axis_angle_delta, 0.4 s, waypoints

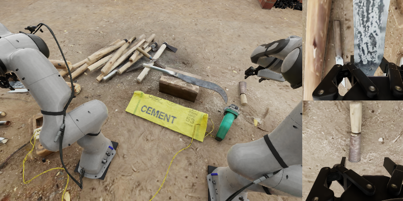R 653 -510 155, 20 1 -98, 8 100 3, 88. L 219 1020 148, -2 -4 -100, -98 -22 3, 59. Camera -175 10 844, 57 13 -81, 24 -97 1

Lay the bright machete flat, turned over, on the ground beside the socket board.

right position: 2.2 -0.8 -4.9; rotation: -0.99 0.00 0.16 3.3; gripper: 8.9
left position: -0.9 4.0 -4.8; rotation: -0.04 -0.26 -0.96 2.9; gripper: 1.8
